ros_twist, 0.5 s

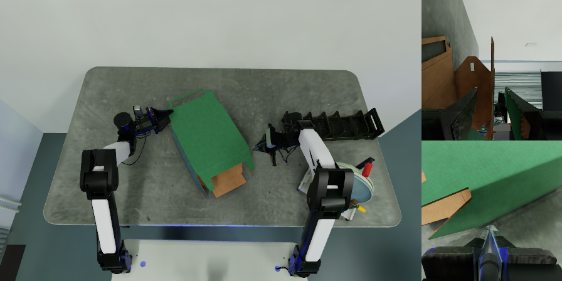R 417 -168 75, 3 74 -68, 100 -1 3, 0. L 540 170 122, 46 -89 0, 0 0 100, 35. Camera 15 13 959, 44 -1 -90, 2 -100 2

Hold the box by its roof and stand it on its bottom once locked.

right_twist: {linear: {x: -0.080, y: -0.023, z: 0.087}, angular: {x: 0.00, y: 0.00, z: -0.01}}
right_gripper: {position: 0.000}
left_twist: {linear: {x: 0.001, y: -0.003, z: 0.001}, angular: {x: 0.02, y: 0.01, z: -0.01}}
left_gripper: {position: 0.000}
